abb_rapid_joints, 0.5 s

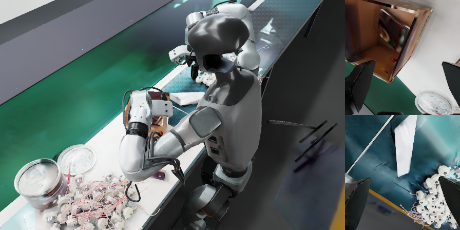R joints -125 -74 101 -9 92 81 23, 238 -192 171, -1 -1 -100, 71 -71 0, 81. L joints -48 84 -26 -45 0 12 -73, 222 109 163, 25 -33 -91, -60 69 -41, 82. Camera -207 530 833, 40 -54 -74, -80 -60 0
T_ROB_R: MoveAbsJ [-125.1,-74.2,100.6,-9.2,92.0,80.8,23.5], vmax, fine, tool0;
T_ROB_R: g_MoveTo 81.3;
T_ROB_L: MoveAbsJ [-47.6,84.1,-26.2,-45.3,0.4,12.1,-72.7], vmax, fine, tool0;
T_ROB_L: g_MoveTo 81.8;

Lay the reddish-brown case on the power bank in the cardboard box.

T_ROB_R: g_MoveTo 81.8;
T_ROB_L: MoveAbsJ [-62.0,95.7,-51.8,-43.1,5.3,-6.9,-70.8], vmax, fine, tool0;
